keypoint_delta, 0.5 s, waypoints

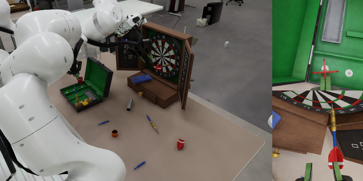R 55 464 920, 58 81 4, 75 -52 -41, 29. L -334 657 1052, 41 84 -34, -64 0 -77, 2. Camera 720, 0 58 82, 100 0 0

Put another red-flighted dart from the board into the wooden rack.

R529521504526482514517477530 L500500500503500503497500496
